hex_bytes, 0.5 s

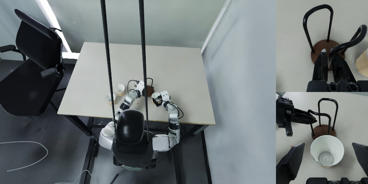R 156 917 506, -41 42 81, 89 0 45, 82. L 70 943 591, 54 50 68, 78 1 -63, 7. Camera 1029, 1 86 51, 100 -1 0

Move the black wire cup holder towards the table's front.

8008008008008008000008057DD65A7A480883DFFF
